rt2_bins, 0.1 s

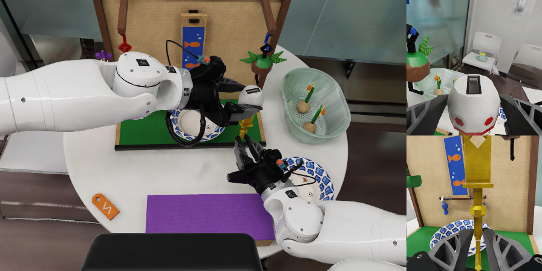R 425 -166 159, 96 27 -7, 26 -96 -9, 8. L 436 -164 303, 22 -93 -30, -95 -28 16, 52. Camera 3 -3 847, 53 -8 -84, -6 -100 6

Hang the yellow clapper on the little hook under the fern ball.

0 128 128 128 128 128 128 255 129 126 127 130 126 128 218
